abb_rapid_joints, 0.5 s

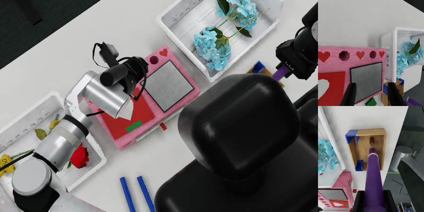R joints 49 -90 -23 -122 -101 46 -2, 140 -376 224, -3 31 -95, -100 -10 0, 28. L joints -82 48 -76 -96 69 42 13, 403 -17 234, 22 -50 -84, 3 -86 51, 49. Camera 104 121 1354, 15 -11 -98, -60 -80 0
T_ROB_R: MoveAbsJ [48.7,-89.7,-23.2,-121.7,-101.5,45.7,-2.2], vmax, fine, tool0;
T_ROB_R: g_MoveTo 27.8;
T_ROB_L: MoveAbsJ [-82.4,47.7,-75.9,-95.5,68.6,41.8,12.7], vmax, fine, tool0;
T_ROB_L: g_MoveTo 48.6;

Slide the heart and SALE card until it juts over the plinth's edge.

T_ROB_R: g_MoveTo 0.0;
T_ROB_L: MoveAbsJ [-83.6,35.7,-83.8,-76.8,61.2,59.6,24.9], vmax, fine, tool0;
T_ROB_L: g_MoveTo 47.9;
